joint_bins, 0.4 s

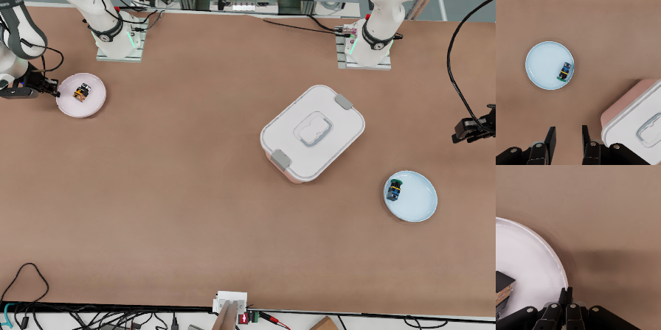R joints 2 -6 -39 -164 -2 153 -36, 264 -706 49, -7 12 -99, 0 -99 -12, 3. L joints 12 5 -8 -92 -2 92 -1, 566 544 415, -6 -5 -100, 7 -100 4, 34. Camera 860 33 1052, -31 0 -95, -3 100 1

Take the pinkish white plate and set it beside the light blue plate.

118 65 185 121 137 73 171 0 116 106 116 95 117 143 111 96
